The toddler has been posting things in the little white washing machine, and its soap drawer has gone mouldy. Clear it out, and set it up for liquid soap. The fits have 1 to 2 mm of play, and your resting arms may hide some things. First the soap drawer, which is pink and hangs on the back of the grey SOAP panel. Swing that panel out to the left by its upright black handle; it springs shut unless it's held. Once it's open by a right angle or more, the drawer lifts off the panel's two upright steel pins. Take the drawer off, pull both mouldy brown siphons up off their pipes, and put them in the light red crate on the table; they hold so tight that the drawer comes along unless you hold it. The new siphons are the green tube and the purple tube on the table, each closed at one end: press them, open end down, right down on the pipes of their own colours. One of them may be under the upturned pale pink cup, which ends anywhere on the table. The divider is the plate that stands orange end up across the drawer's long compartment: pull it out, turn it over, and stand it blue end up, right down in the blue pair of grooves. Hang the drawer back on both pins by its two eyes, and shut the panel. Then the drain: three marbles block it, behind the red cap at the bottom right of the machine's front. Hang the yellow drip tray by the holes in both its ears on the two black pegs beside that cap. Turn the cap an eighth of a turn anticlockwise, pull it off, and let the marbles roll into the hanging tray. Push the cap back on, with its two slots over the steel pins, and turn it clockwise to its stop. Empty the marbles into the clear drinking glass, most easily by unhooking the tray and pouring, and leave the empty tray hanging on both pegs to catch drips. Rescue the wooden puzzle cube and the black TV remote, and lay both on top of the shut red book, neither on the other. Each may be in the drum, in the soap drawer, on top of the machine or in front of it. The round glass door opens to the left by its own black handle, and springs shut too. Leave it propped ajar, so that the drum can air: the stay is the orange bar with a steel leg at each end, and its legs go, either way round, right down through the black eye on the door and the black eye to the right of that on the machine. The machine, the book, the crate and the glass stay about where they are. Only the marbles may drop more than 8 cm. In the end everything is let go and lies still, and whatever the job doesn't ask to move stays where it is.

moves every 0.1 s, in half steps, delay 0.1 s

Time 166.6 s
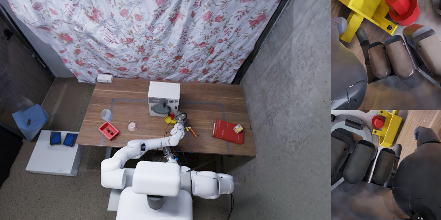C559 R527834385558517580577522440031e603779293 L543836426467592523508479597015e464769341

L500500504
hold
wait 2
L499500503498500501490
L499502507496500502490
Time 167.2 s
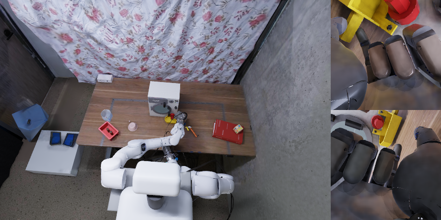C559 R527834385558517580577522440031e603779293 L543836427467592523508479597015e464768341

L500502509494500501490
L501500506494500501490
L498498505
L498500505
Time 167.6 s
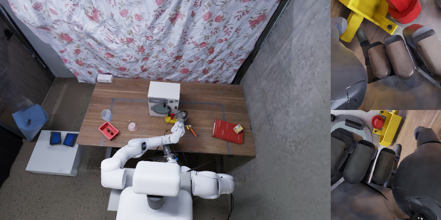C559 R527834385558517580577522440031e603779293 L543836428467592519508482598015e465767342

L497500504
L497500504
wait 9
L500500504500502500490
L500500504500504500490
L498500505501504502514
